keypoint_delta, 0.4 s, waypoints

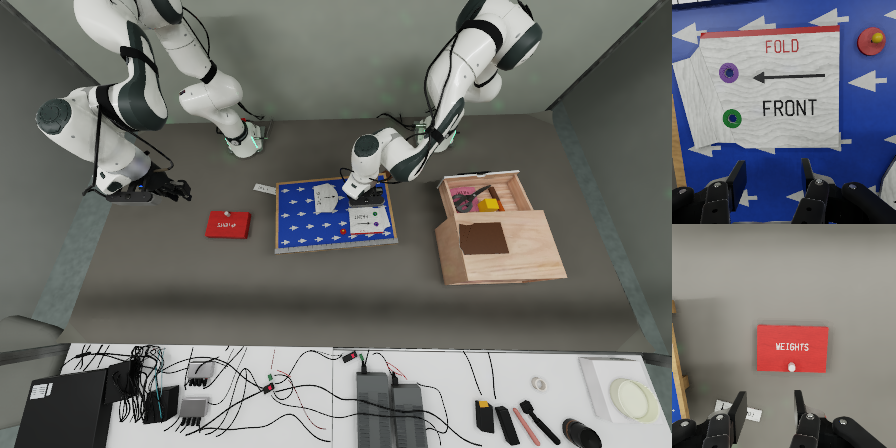R -545 659 335, 0 100 0, -100 0 1, 43. L 81 871 407, 5 100 -2, -100 5 -4, 50. Camera 1054, -4 94 33, 100 4 0

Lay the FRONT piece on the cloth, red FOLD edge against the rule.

R500500500504500500495500500 L514523512483497505492504508
